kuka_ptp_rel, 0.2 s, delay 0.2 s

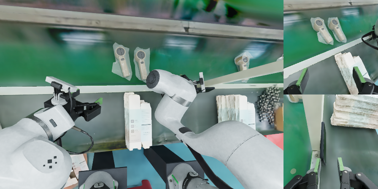R joints 23 23 -1 -122 -49 106 135, 482 -225 118, -7 -81 -58, -98 -6 21, 34. L joints 14 -23 6 -154 -57 133 75, 447 264 261, 45 -52 -72, -33 -85 41, 85. Camera 431 219 854, 4 -23 -97, 1 -97 23

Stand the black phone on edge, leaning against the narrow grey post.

R: PTP_REL {A1 0.14, A2 -1.20, A3 0.19, A4 -1.16, A5 0.21, A6 -0.21, A7 0.12}
R: GRIP(34.3)
L: GRIP(85.6)
